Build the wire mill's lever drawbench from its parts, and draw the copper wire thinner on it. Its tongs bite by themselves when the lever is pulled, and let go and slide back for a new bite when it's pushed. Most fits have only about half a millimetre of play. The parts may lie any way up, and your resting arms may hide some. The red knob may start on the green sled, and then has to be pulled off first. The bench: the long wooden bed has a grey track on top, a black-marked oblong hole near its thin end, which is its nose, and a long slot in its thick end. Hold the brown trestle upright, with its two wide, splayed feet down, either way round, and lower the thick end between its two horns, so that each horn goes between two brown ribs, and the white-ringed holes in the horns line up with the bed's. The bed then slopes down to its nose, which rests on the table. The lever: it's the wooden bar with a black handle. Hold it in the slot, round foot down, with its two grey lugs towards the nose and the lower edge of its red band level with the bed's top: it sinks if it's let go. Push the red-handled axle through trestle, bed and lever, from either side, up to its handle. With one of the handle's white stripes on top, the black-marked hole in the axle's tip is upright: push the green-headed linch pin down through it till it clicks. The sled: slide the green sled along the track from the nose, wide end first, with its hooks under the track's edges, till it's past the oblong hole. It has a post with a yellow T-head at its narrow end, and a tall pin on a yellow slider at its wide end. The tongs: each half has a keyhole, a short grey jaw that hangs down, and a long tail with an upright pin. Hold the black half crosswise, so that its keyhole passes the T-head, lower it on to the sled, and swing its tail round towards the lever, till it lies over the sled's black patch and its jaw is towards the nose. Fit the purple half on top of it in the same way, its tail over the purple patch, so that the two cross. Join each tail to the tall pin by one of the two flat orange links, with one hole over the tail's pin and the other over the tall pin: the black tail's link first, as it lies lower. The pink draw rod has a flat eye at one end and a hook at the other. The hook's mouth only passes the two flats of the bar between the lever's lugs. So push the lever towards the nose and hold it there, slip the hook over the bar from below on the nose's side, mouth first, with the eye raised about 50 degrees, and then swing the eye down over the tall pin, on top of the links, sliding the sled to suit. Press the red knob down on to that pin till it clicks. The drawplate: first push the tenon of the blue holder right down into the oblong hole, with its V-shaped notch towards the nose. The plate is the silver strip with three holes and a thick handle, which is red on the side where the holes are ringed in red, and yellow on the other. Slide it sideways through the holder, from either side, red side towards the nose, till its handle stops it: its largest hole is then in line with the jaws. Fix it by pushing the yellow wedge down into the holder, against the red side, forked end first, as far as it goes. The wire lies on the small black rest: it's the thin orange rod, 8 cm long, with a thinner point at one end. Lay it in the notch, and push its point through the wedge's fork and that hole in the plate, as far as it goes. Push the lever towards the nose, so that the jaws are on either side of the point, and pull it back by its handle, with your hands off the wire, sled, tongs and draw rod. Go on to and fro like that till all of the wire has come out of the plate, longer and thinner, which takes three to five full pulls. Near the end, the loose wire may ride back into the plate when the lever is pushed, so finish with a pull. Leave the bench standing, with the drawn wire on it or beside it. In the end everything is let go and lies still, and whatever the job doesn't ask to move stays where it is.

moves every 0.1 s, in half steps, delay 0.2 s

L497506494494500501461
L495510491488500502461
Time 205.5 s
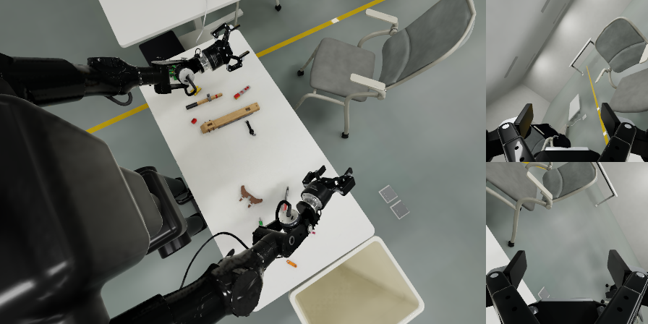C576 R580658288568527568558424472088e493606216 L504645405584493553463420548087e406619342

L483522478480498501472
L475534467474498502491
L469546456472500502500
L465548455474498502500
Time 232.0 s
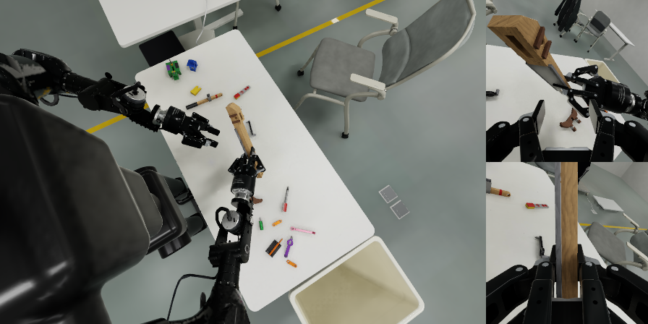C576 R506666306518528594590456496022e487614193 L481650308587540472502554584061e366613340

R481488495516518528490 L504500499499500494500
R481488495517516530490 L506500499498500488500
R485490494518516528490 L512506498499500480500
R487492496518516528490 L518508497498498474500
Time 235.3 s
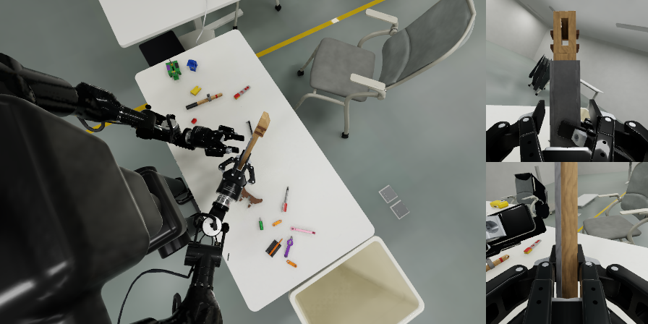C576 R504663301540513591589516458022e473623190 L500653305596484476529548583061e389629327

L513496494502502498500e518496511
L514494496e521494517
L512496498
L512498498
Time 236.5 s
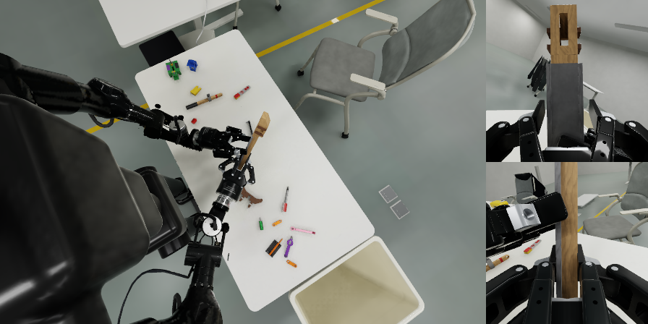C576 R504663301540513591589516458022e473623190 L507652303595484475530547583061e397628330

hold
hold
L500500500500500500474
L500500500500500500474
L500500500500500500483
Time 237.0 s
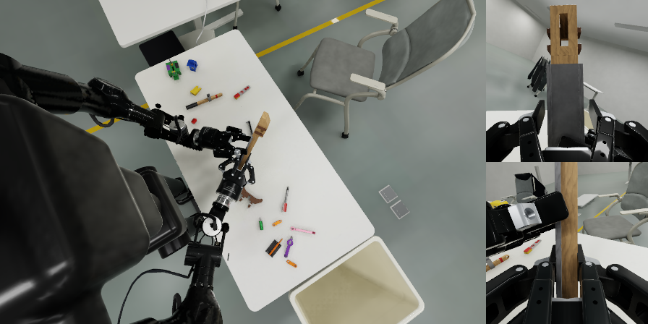C576 R504663301540513591589516458022e473623190 L507652303595484475530546583057e397628330

L500498498500502500490
L500498498500502500490
L500498498500500500490
hold
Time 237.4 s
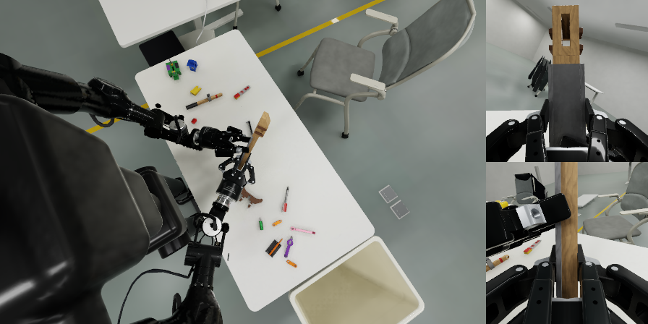C576 R504662301541512591589516458022e473623190 L507652304595484475530547583047e397628330

hold
hold
hold
R500500500500500500540
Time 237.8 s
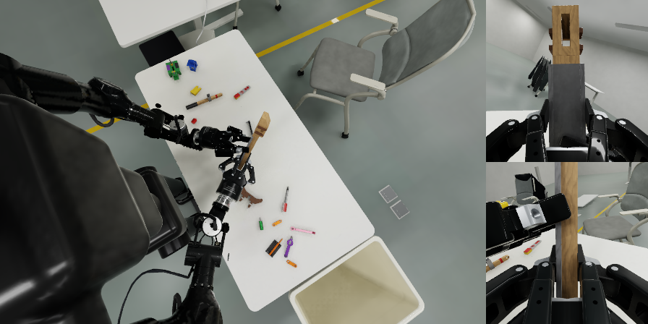C576 R504662301541512591589516458022e473623190 L507652304595484475530546583047e397628330

R500500500500500500540
R500502500500500500536
R500502500500500500516
hold
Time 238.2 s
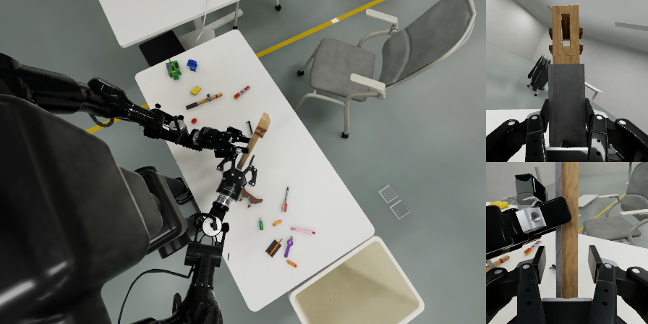C576 R504662301540512591589517458056e473623190 L507652303595484474530547583047e397628330

hold
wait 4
R493498483
R487496468
R480496444
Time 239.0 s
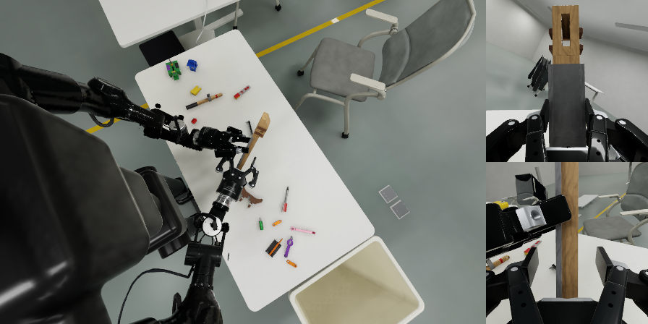C576 R504662301540512591589517458065e473623189 L507652303595484475530547583047e397628330

R473496431
R480500448
R486516449483502507500 L498502500505502503490
R485522444470504513500 L496504501509504507490
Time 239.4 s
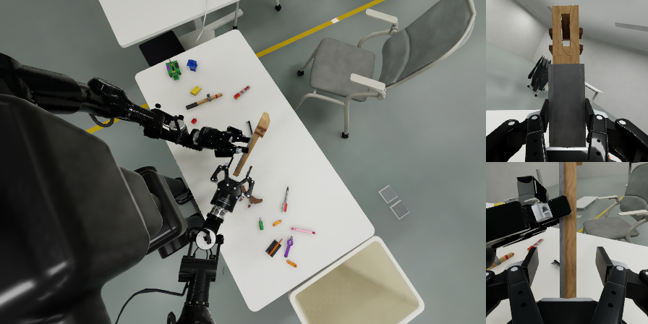C576 R500660291540511591589517458065e472620180 L507652303595484475530547583047e397628331

R488534433466506513500 L492510501516506512490
R490542433468504513500 L488514502520508515490
R493530456481502509500 L490508503516506510490e495480533
R498532462481504507500 L487512506518506511490
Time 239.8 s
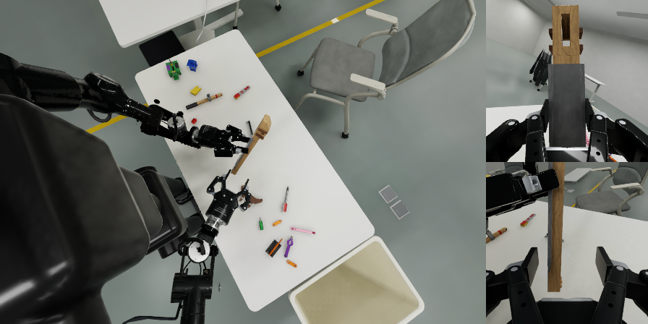C576 R498665282542529586587515453065e472617172 L507652303596490472529543585047e396626333

R499546454473504510500 L482518505523510517490
R498538460479502509500 L483514507520508513490
R503540463481504507500e488498488 L481516509520508511490
R504554457475504510500e485502492 L475524508522512515490
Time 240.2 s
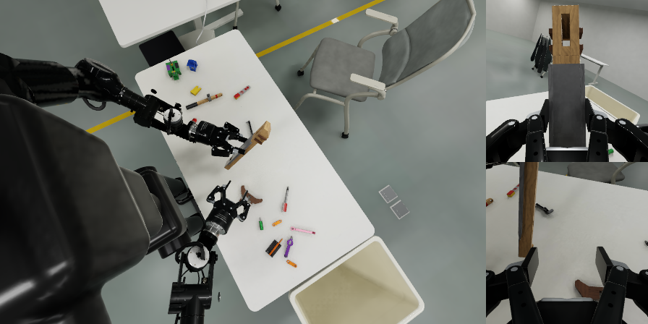C576 R497673273541546579585513448065e473614168 L504655303594503466531534589047e394622341

R499546466479504509500 L479522509520510513490
R503548469479504509500 L477522511522510513490
R507560467474504512500 L469530509525514517490
R509540478483502507500 L475522510518510511490
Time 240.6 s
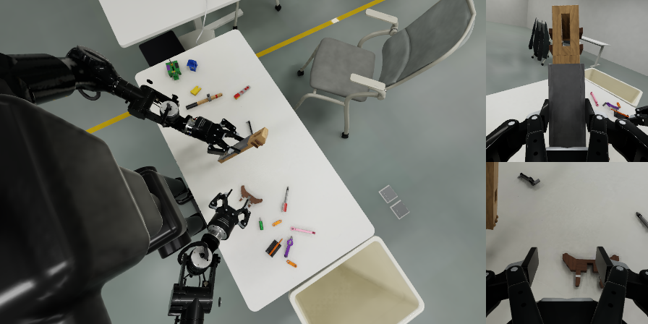C576 R497683265539561569583510444065e472613167 L500659304590518461535523591047e392616346

R508534489484502504500 L476522514520512511490
R508546485479504509500e493518521 L465532511525518517490
R510546488479504509500e492520527 L458540516529520520490
R507544493481504509500 L458538516529520518490
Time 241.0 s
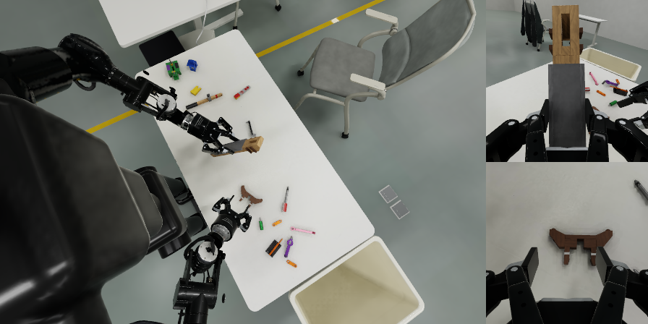C576 R499693260536573558581506442065e472615170 L494664305584532456542514590047e391611351

R506536497483504507500 L458536516527522518490
R508528501486502504500 L458538518527522518490
R505522503489502506500 L460536518527524516490
R504518501491502505500 L462536516525526517490
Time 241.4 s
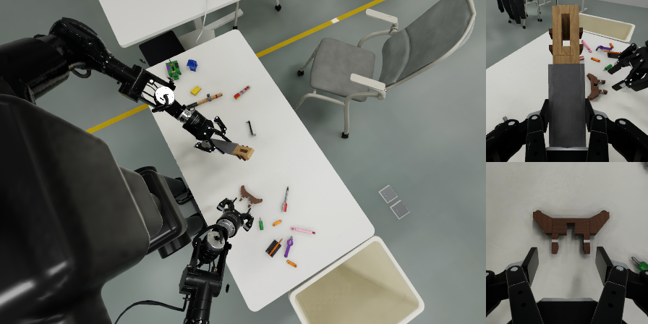C576 R500701258534582547579502439065e472618174 L487671306573549452553505585047e392606355

R505510503 L464534518525526517490
R502506500496500501500 L466532519525524517490
L482518515514514510490
L486516514511514508490
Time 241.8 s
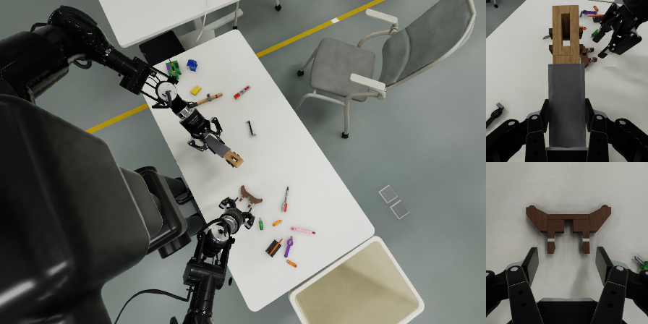C576 R501706258532586541579501438065e473619178 L478679308554567450570497572047e395600358

L478522513516518512490
L481520511514516512490
L489514508511516508490
L487514510511516508490
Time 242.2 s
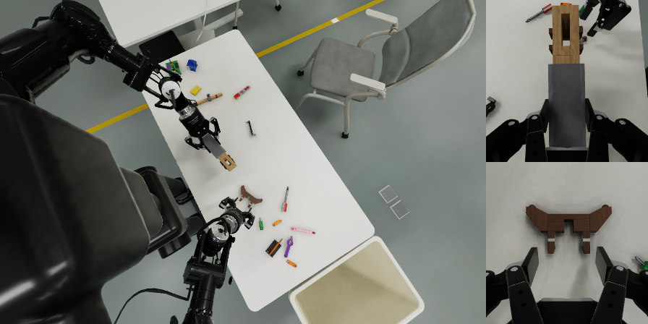C576 R501706258532586541579500438065e473619179 L473683310542576451578497562047e399598359

L489512510509514509490
L491510509509512509490
L491512507512516510490e541478502
Re490504500 L489512508512520512490e551472500
